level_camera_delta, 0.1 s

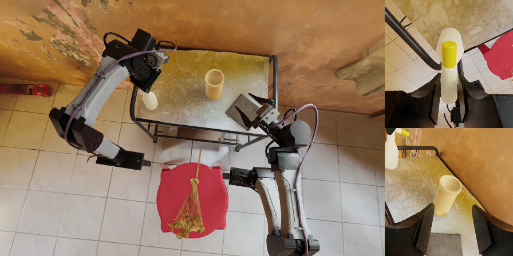R 199 640 241, -69 1 72, 67 -37 65, 60. L -172 723 329, 13 98 16, 78 0 -62, 25. Camera 1574, 2 97 22, 100 -2 0

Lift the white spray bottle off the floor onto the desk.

R500500500500500500501 L506497504504502498475
